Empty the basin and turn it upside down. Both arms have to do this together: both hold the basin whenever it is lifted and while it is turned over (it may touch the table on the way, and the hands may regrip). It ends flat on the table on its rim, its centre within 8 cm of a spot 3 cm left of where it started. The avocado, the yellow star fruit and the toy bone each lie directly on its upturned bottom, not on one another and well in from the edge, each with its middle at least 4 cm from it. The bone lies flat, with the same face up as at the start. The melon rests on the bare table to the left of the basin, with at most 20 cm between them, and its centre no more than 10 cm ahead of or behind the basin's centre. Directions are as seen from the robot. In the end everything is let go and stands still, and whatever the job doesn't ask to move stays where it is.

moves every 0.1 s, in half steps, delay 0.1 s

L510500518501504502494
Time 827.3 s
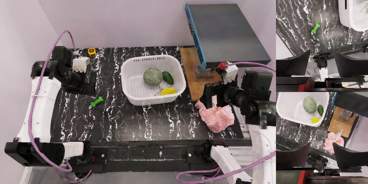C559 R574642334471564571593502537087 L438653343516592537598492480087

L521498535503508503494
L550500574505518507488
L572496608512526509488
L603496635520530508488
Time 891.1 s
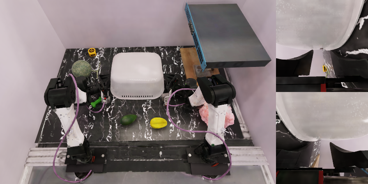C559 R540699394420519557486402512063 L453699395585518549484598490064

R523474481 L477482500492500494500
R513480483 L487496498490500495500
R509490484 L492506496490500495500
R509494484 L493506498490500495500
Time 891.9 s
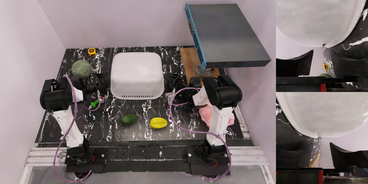C559 R543697393420520556485402514063 L450696394586519548485598489064

R503488497 L494500502494498496500
R502490499 L498502501494500496500
R500494500
hold
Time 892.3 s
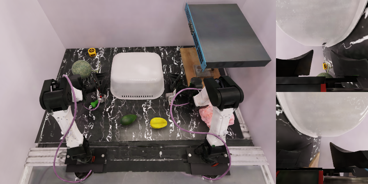C559 R543696392420520557486402514063 L450696395586518549486598487064

L500504500
L500504500
L500504500
L500504500
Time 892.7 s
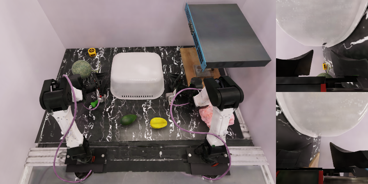C559 R543696392420519557487402514063 L450695395586518548487598487064

L500504500
hold
R501484502 L497494503493498498494
R501466502 L496484508486496496494
R495456504487508498500 L493464522469490492488
R493460505473514495500 L491446533455486488488
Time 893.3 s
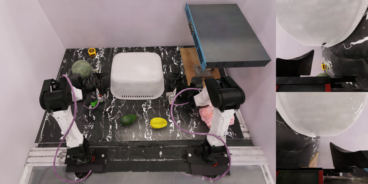C559 R543692392420518557487402512063 L450695395586519548489598482057

R489498500454528489519 L488446551434476481488
R487538494438536482519 L492466560411468476488
R492570477427544473514 L494502561390462471488
R508586463422550466500 L501528557376458468488
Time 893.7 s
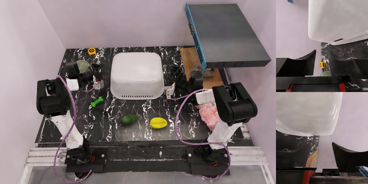C559 R541684392426528562486404526082 L447683405583522550500592460041

R527572444428554460500 L505548549372454467488
R538554429433554456500 L505574545365452467488
R546522414443550459500 L506594536362448470488
R551492405449546463500 L507592531363446472488
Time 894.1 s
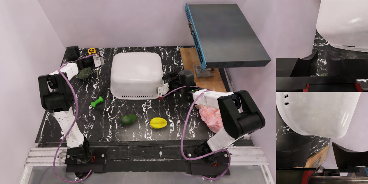C559 R540690384445556562481419556082 L447679419579534550522560424024

R540446397458534483500 L512588523369446477488
R525408391463524503500 L515584518374446479490
R494396375459506529500 L526588501388452484493
R466400362453488546500 L536594487400458489495
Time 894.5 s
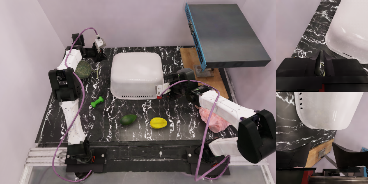C559 R544677371456567560487429569082 L448684429574549545546511412007

R439466335425474546500 L546590462421468494500
R426526314401462537500 L553572458444478497500
R432578308382462521500 L552552456464486500500
R441602304376464508500 L551532465480490503500
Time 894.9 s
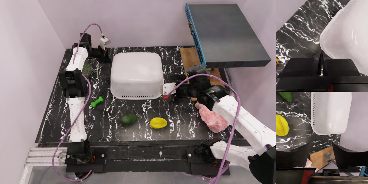C559 R537666351436566538495446584082 L455695426572560535558477422000

R456602333394474501500 L550502478496494506500
R464592364415482499500 L549470493511496507500
R476572409444488499500 L549456500517498505500
R482564438463492498500 L549462500517500505500
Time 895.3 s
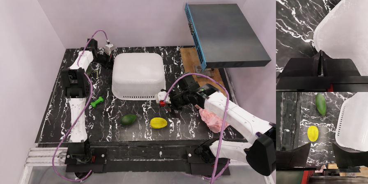C559 R530680331432573498484488598082 L461701420570564530560468427000

R489542464476496498500 L536472504514500504500
R488524479485496501500 L522480507512500504500
R490514484489496500500 L512484509510500505500
R492512484489494500500 L509484507510500505500
